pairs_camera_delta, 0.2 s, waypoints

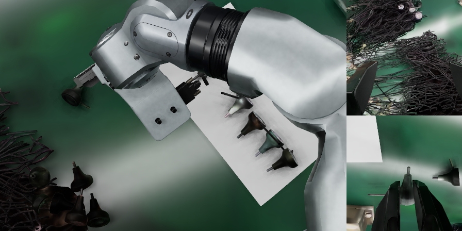R -59 -56 674, -9 1 100, -81 58 -8, 12. L -346 107 510, 3 -73 68, 100 4 -1, 82. Camera 717, 2 -14 -99

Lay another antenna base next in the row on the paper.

R: position x=+19 y=+7 z=-2 rotation rx=-1.6 ry=+1.1 rz=+11.3 grip=-12 | L: position x=+0 y=+0 z=+0 rotation rx=+0.0 ry=-0.1 rz=+0.0
